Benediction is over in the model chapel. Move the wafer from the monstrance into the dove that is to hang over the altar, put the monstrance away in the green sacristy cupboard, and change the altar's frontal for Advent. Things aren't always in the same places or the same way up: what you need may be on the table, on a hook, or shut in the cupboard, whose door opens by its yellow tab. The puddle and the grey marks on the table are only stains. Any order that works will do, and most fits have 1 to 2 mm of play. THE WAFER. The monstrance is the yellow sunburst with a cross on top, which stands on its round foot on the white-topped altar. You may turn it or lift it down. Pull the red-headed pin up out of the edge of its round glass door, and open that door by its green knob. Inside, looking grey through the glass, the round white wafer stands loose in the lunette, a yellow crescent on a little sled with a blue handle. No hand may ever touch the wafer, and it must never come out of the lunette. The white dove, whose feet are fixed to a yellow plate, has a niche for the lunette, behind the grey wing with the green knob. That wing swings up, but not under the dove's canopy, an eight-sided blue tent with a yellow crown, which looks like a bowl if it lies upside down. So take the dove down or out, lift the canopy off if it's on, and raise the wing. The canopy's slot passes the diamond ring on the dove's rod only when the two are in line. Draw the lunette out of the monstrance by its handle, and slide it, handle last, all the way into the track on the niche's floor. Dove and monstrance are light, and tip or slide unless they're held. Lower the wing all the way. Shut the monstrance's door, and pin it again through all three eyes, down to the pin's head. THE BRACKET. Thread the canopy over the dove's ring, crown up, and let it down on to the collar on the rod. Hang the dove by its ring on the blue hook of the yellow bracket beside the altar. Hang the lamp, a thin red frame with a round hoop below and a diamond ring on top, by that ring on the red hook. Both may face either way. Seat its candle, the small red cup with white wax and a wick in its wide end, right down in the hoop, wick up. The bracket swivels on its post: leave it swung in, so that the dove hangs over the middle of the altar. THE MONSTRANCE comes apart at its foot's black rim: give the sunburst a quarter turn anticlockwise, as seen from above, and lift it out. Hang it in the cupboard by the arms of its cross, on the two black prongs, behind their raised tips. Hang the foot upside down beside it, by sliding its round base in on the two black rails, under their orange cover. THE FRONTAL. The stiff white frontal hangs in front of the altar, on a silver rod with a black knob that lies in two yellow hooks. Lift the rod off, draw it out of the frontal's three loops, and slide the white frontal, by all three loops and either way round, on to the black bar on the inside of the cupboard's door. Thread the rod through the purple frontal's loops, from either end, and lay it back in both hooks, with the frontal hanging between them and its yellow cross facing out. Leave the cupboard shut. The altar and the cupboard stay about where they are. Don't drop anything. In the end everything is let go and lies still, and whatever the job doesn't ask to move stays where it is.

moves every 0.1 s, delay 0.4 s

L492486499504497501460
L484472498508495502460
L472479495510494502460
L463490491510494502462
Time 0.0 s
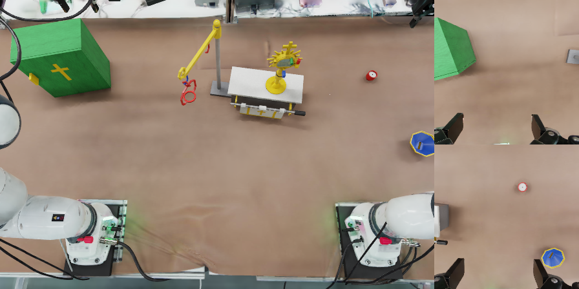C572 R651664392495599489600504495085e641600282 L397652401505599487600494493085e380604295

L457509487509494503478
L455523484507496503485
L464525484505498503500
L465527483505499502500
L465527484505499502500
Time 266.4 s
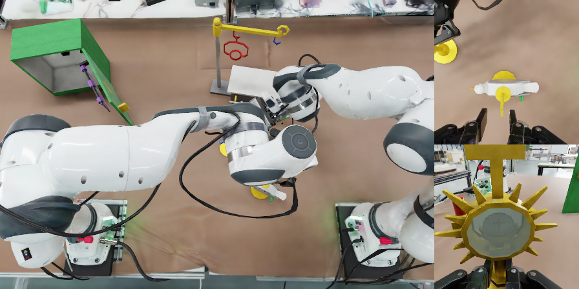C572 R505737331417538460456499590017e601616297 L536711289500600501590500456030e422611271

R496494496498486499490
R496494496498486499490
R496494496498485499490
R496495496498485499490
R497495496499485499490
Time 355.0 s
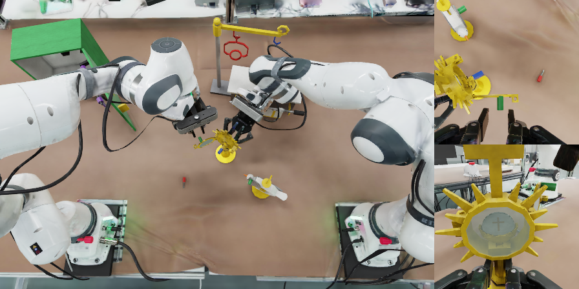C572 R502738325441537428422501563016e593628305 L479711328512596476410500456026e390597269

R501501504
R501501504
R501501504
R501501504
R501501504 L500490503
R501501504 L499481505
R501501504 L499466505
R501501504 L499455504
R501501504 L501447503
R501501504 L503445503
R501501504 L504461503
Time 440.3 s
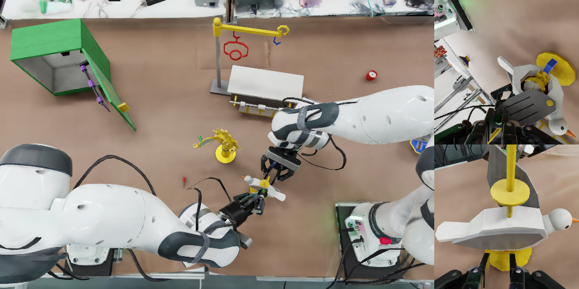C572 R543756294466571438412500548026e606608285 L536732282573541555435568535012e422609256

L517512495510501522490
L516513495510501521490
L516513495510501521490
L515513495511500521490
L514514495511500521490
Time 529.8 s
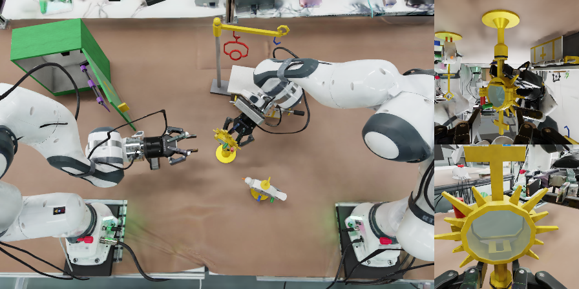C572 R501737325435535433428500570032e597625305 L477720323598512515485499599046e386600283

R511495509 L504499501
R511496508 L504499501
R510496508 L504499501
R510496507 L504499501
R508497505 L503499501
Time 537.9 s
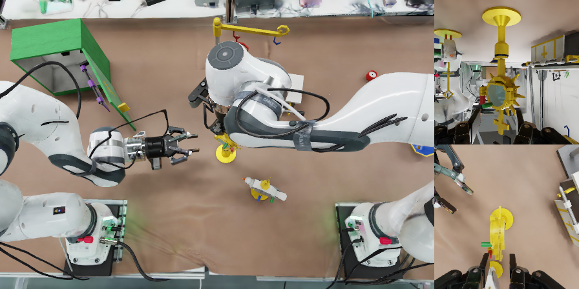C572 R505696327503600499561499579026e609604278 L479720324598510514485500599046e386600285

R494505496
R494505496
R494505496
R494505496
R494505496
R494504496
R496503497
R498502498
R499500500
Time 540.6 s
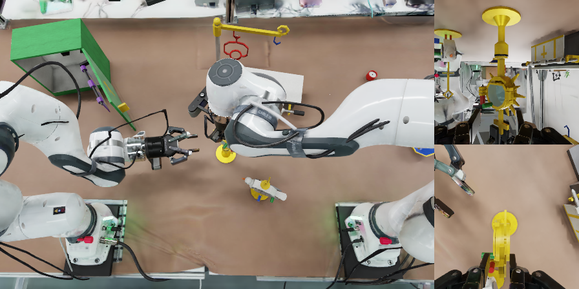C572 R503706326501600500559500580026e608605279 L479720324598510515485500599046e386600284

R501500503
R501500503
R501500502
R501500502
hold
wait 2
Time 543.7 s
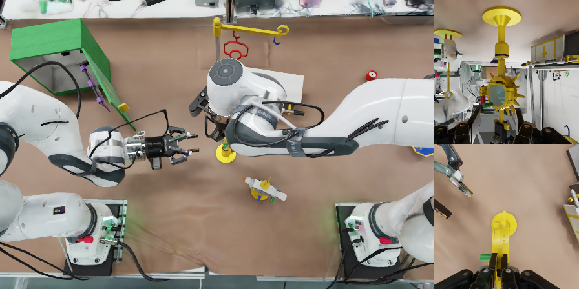C572 R503707326500600500560500580006e608605279 L479720324598510514486500599046e386600284

R502448499
R502449498
R501450498
R501451497
R501461496497499500494
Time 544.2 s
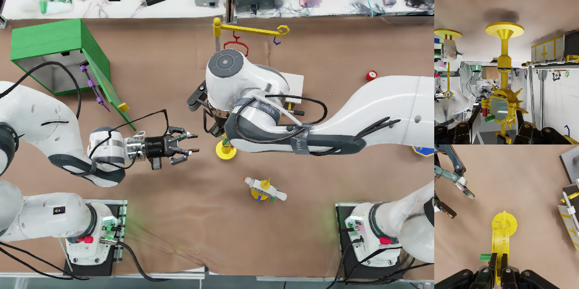C572 R503698327500600501560499580006e609604278 L479720324598510514486500599046e386600284

R501471496497499500494
R501480495497499500494
R501485495497498500494
R501486495497498500494
R501486495497498500494
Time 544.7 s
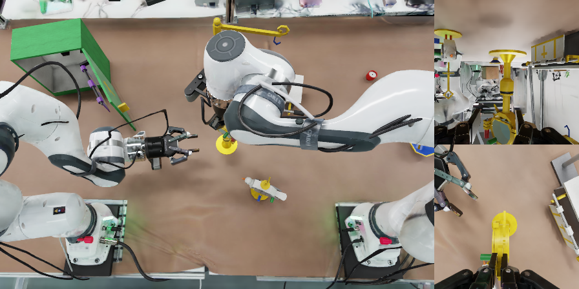C572 R503686328501600502561498579006e610603277 L479720324598510514486500599046e386600284

R500485496497499501494
R500485496497499501494
R500486497
R501488497
R501489497
R502489497
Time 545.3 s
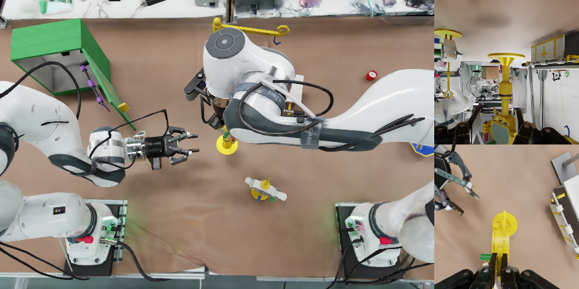C572 R503685328501600502561498579006e610603277 L479720324598510514486500599046e386600284

R502489497
R502489497
R502489497
R502489497
R501490498
R501492499
R500496499
hold
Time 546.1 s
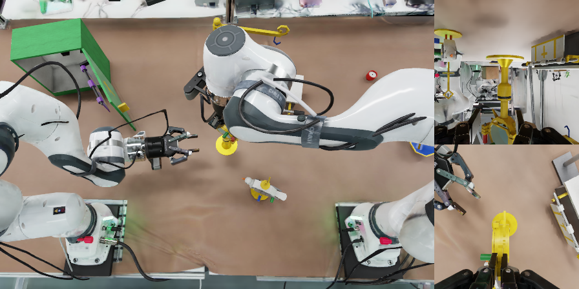C572 R503684327501600501561499579006e611603277 L479720324598510514486500599046e386600284

hold
hold
hold
hold
L512501503
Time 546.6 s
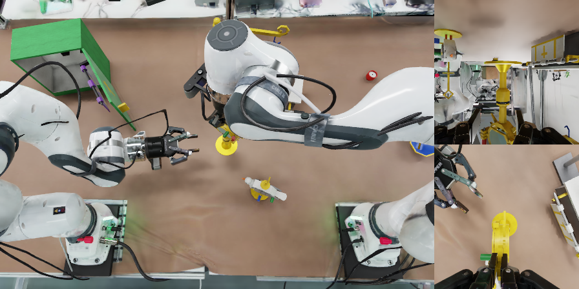C572 R503682327500600500560500580006e611603276 L479720323598510514486500599046e386600284

L525502505
L525502505
L532502509499500500500
L533504511
L533505513499499499500
L526506512
L524507512498498498500
L521508511498497498500
L520508511499497498500
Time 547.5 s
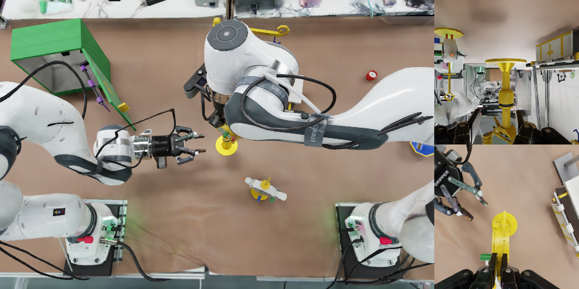C572 R503682327500600500560500580006e611603276 L486719323599512511489498599046e388601284

L520507510499497499500
L519507510
L519507510
L518507510
L516507509500497499500
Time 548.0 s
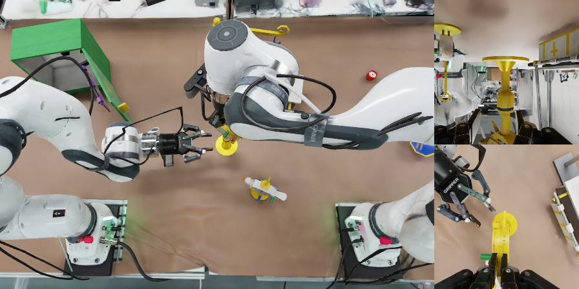C572 R503682327500600500560500580006e611603276 L491719324599511510490500600046e389602288

L513507509500497499500
L511507509500497499500
L509507509501497499500
L508507508501497499500
L508507508501497499500
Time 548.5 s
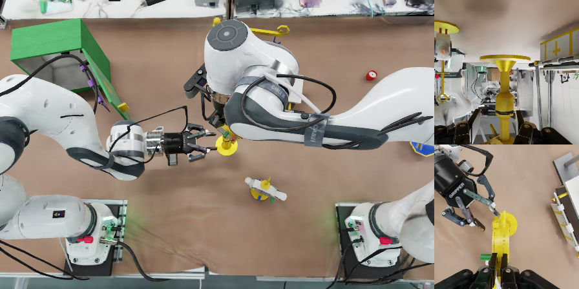C572 R503682327500600500560500580006e611603276 L495719325599512509491500600046e389603290

L508507507501497499500
L508507507501497499500
L508507507501497499500
L508507508501497499500
L508507508500497499500
L507507507
L506507506
L505506505
L504506505
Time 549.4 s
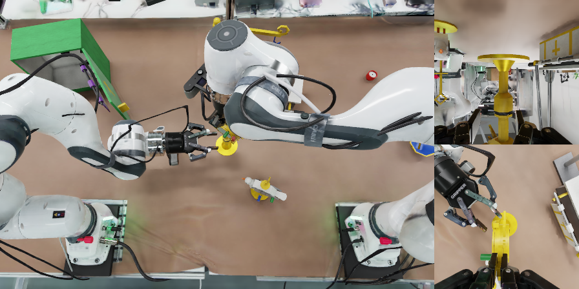C572 R503682327500600500560500580006e611603276 L496719326599511510490500600046e389604291

L504506505
L504506505
L504506505
L504505505
L504505505
L504505504
L503504503
L503504503
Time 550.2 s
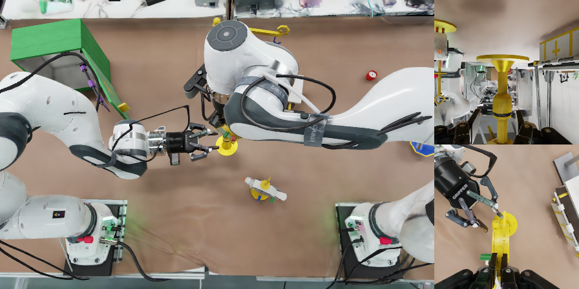C572 R503682327500600500560500580006e611603276 L497720326599511510490500600046e389604292

L503504503
L503503503
L503503503
L503503503
L503503503
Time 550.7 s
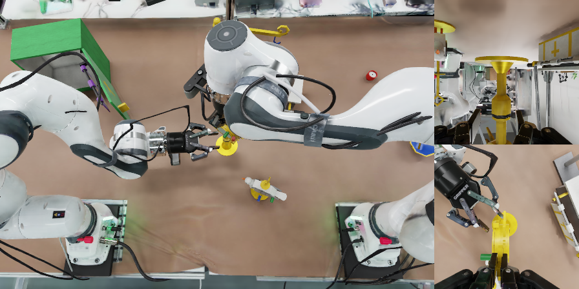C572 R503682327500600500560500580006e611603276 L497720326599511511489500599046e389605293

L503503503
L503503502
L502503502
L501502501
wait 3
L498499501
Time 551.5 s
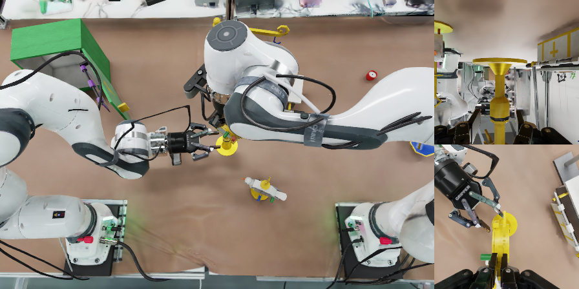C572 R503682327500600500560500580006e611603276 L498721327599511512488500599046e389605295

L498499501
L498499501
L498499501
L498499501
L498499501
L504500501501501500500
L510500502
L510501501
L513502500500503500500
L514503499
L514504499499503499500
L511504499
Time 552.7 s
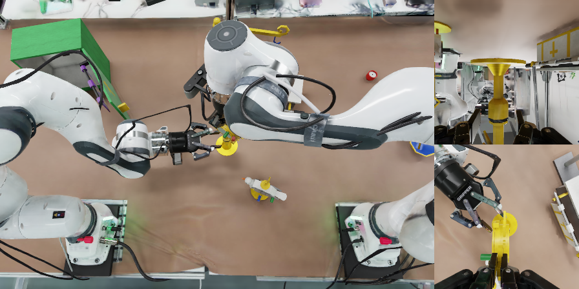C572 R503682327500600500560500580006e611603276 L499721328599511512488500599046e390606296

L510504499
L510505499500503500500
L510505498500504500500
L511504498500504500500
L508504497500504499500
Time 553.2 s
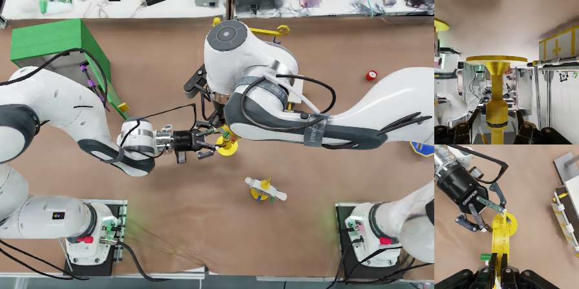C572 R503682327500600500560500580006e611603276 L503721328599511510490500599046e390607298

L505503497500503499500
L503504496500503500500
L502503496500503500500
L501503496500503500500
L501502496500503500500
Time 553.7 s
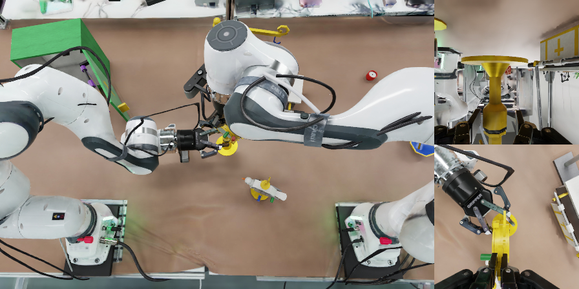C572 R503682327500600500560500580006e611603276 L505722329599511510490500600046e391609300

L501502496500503500500
L501502496500503500500
L501502496500503500500
L501502496500503500500
L501502497
L501502498
L501501499
hold
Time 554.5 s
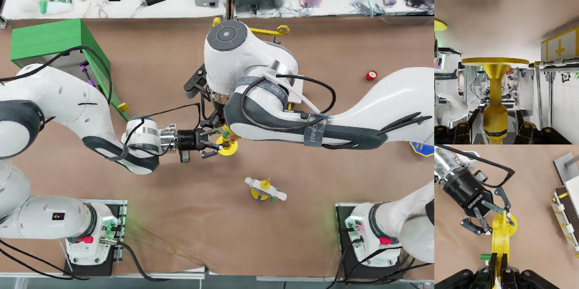C572 R503682327500600500560500580006e611603276 L506722328599511509491500600046e391609300

hold
hold
hold
hold
L500499500500500500460
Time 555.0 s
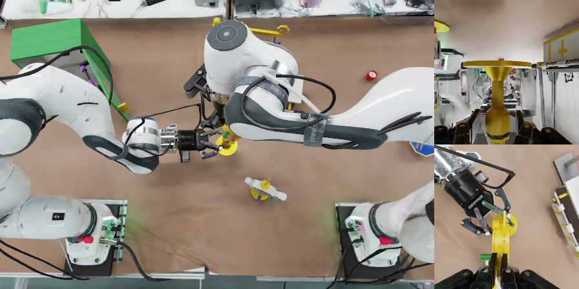C572 R503682327500600500560500580006e611603276 L506723328599511507493500600046e391610301

L500499500500500500460
L500499500500500500460
L500499500500500500469
L500499500500500500469
L500499500500500500469
hold
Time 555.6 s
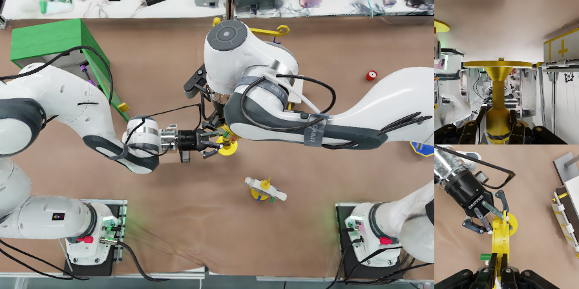C572 R503682327500600500560500580006e611603276 L506723328599511507493500600031e391610301

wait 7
R500500501500494500494
R500500501500488499494
R500500501500484499494
R500500501500482499494
R500500501500482499494
R500500501500482499494
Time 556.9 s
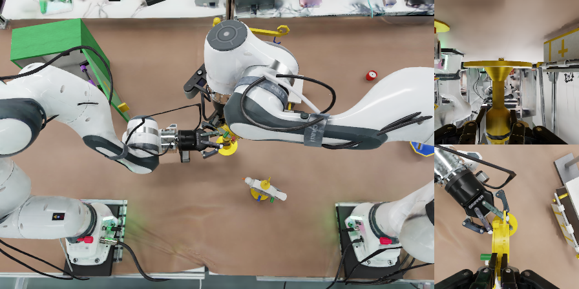C572 R503682327500600500558500582006e611603276 L506723328599511507493500600031e391610301

R500500501500481499494
R500500501500481499494
R500500501500481499494
R500500501500481499494
R500500501500481499494
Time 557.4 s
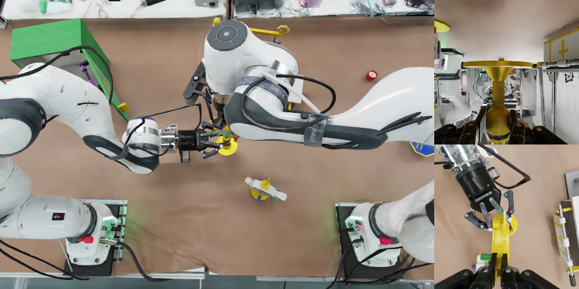C572 R503682327500600500538500592006e611603276 L506723328599511507493500600031e391610301

R500500501500481499494
R500500500500481499494
R500500500500481499494
R500500500500481499494
R500500500500481499494
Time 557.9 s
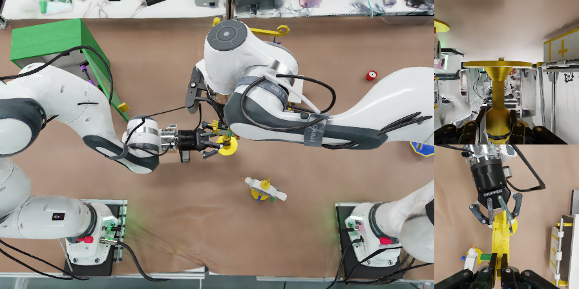C572 R503682327500600500515500599006e611603276 L506723328599511507493500600031e391610301

R499500500500481499494
R499500500500481499494
R499500500500481499494
R499500500500481499494
R499500500501481499494
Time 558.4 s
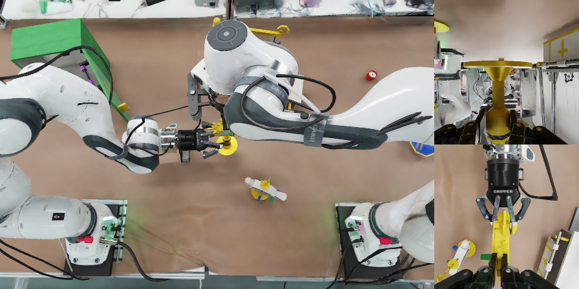C572 R503682327500600499491501600006e611603276 L506723328599511507493500600031e391610301

R499501500501481499494
R499501500501481499494
R499501500501481499494
R499501500500481499494
R499501500500481499494
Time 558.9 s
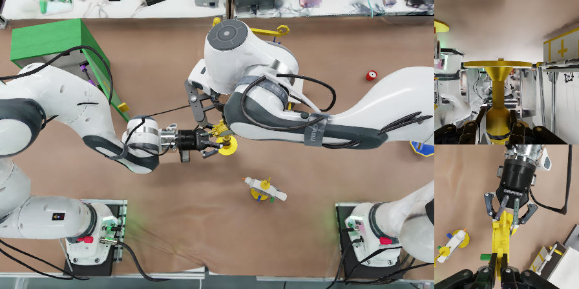C572 R503682327500600499467501595006e611603276 L506723328599511507493500600031e391610301

R499501500500481499494
R499501500501481499494
R499501499501480499494
R499501500501480499494
R499501500501480499494
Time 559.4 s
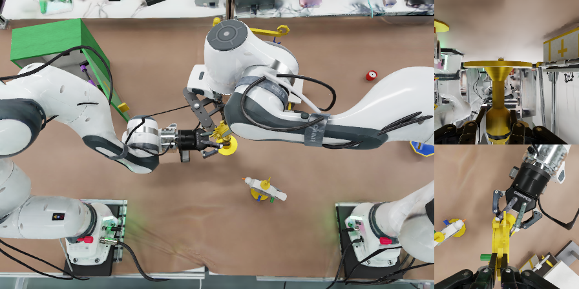C572 R503682327500600499446501584006e611603276 L506722328599511507493500600031e391610301

R499501500501481499494
R499501500501487499494
R499501500501492499494
R499501500501496499494
hold
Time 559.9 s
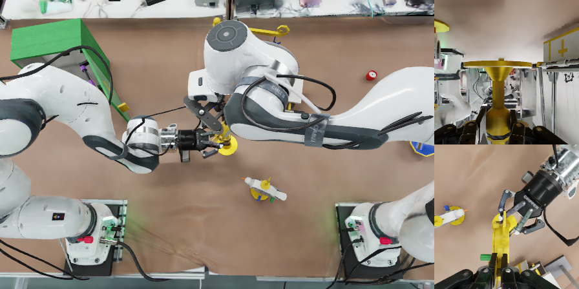C572 R503682327501600500427501568006e611603276 L506722328599511507493500600031e391609301

hold
hold
hold
hold
R500502502
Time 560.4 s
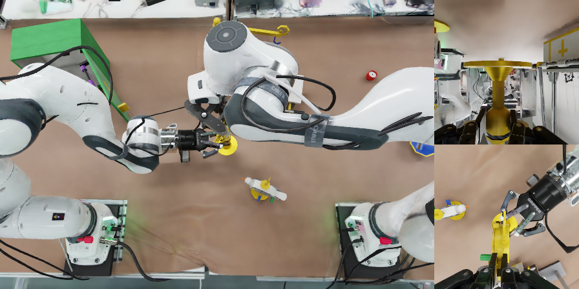C572 R503681327501600500422501562006e611603276 L506723328599511507493500600031e391609301

R500502502
R500502502
R500499502
R500497502
R500494502
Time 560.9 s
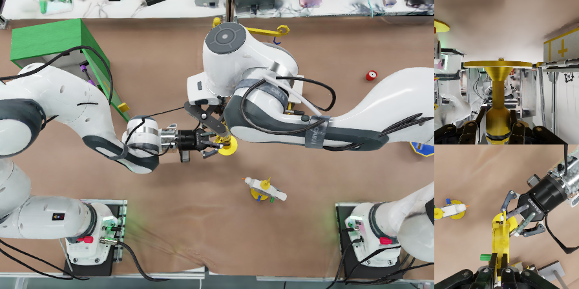C572 R502681327501600500421501561006e611603277 L506723328599511507493500600031e391609301

R500492502
R500490502
R500489502 L499502499
R499490502 L499503499
R499491502 L498504499
R499492502 L498505500
R499492502 L498505500
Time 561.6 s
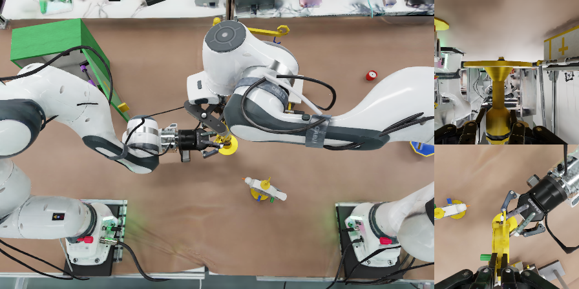C572 R503680327501600500421501561006e611603277 L506722328599510507493499600031e391609301

R499492502 L498505500
R499493502 L498506500
R499494501 L497507499
R499496501 L497509499
R499497501 L497509499
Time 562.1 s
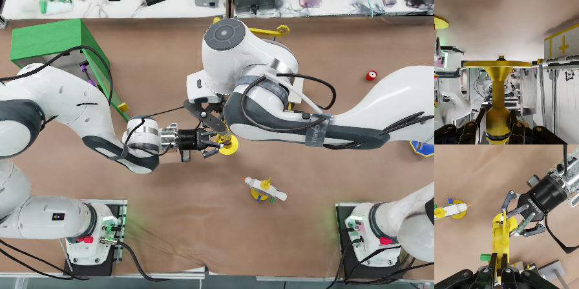C572 R503680327502600500421501561006e611603277 L507721328599509507493499600031e391609300

R499497501 L497510499
R498497501 L497510499
R499497501 L497510499
R498497501 L497510498
R498498501 L497510498
R499498501 L497510498
R499498501 L497510498
R499498501 L497510498
R499498501 L497510499
R499498501 L497509499
L499505499
R502505500 L503497501
R505510498 L505493504501500497490
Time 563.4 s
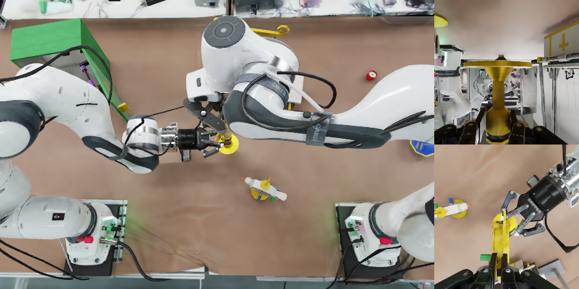C572 R503678327502600500421501561006e611603277 L506721328599509507493499600031e391609300

R506512497 L505492507501499496490
R506512497 L505491508501499496490
R506512497 L505491508501499496490
R506512497 L505491508501499496490
R506512497 L505491508501499496490
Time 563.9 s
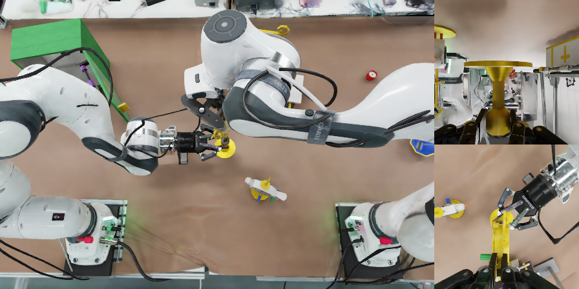C572 R501675328500600501421499561006e611603277 L505725326599514506494501600031e391609300

R505511498 L505491508501499496490
R504508498 L505491508501499496490
R502504500 L505492508501499497490
L503494508501499497490
L503494507
L503494506
L503494506
L502494505
